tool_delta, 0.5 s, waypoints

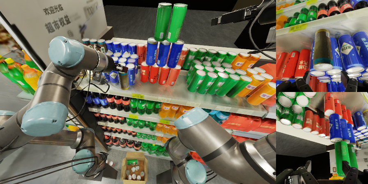R 308 108 461, -45 43 78, -87 0 -50, 73. L -93 333 470, 32 64 70, -91 -1 42, 73. Camera 502, 1 75 67, 100 -2 0

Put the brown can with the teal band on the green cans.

R500501500500500500499 L567496576489436494501
